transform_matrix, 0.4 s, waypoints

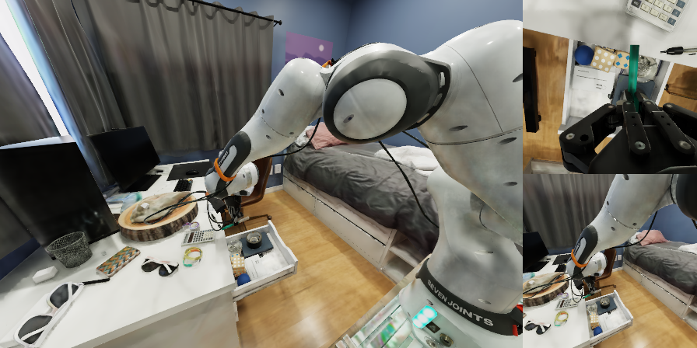R 552 352 47, 1 1 -100, 99 14 1, 8. Camera 1 476 523, 83 -40 -39, -44 -90 -1
matrix: -0.139 0.990 0.007 0.552 0.990 0.139 0.014 0.352 0.013 0.009 -1.000 0.047; gripper: 0.008

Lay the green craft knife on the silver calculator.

matrix: -0.025 1.000 -0.005 0.571 1.000 0.025 0.000 0.469 0.000 -0.005 -1.000 0.059; gripper: 0.000
